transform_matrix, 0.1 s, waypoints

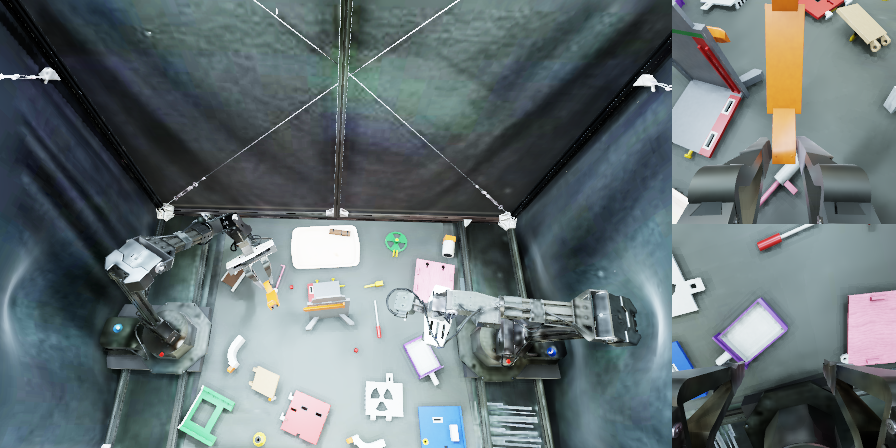R 25 -263 169, -1 -1 -100, 96 -27 -1, 65. L 148 202 105, -59 -44 -67, -49 86 -13, 18. Camera -212 12 1254, 44 -1 -90, 2 -100 2
right matrix: 0.269 0.963 -0.011 0.025 0.963 -0.269 -0.014 -0.263 -0.017 -0.007 -1.000 0.169; gripper: 0.065
left matrix: -0.638 -0.492 -0.593 0.148 -0.251 0.860 -0.444 0.202 0.728 -0.135 -0.672 0.105; gripper: 0.018

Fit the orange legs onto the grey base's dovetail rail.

right matrix: 0.269 0.963 -0.009 0.025 0.963 -0.269 -0.003 -0.263 -0.005 -0.008 -1.000 0.170
left matrix: -0.508 -0.560 -0.655 0.125 -0.334 0.829 -0.449 0.198 0.794 -0.009 -0.608 0.103; gripper: 0.000
